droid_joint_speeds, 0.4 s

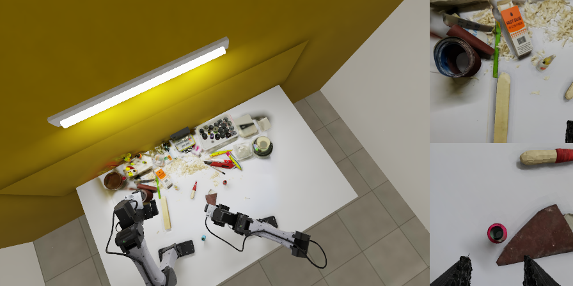R joints 57 62 44 -37 -2 1, 153 -7 133, 28 50 -82, 83 -55 -4, 37. L joints 12 78 98 -84 7 10, 277 288 297, 44 -4 -90, 0 -100 4, 94. Camera 205 -34 1314, 26 -7 -96, -27 -96 0

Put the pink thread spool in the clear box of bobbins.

[0.04, 0.07, -0.15, 0.23, 0.05, 0.03, 0.62, 0.00, 0.00, 0.00, 0.00, 0.00, 0.00, 0.00]
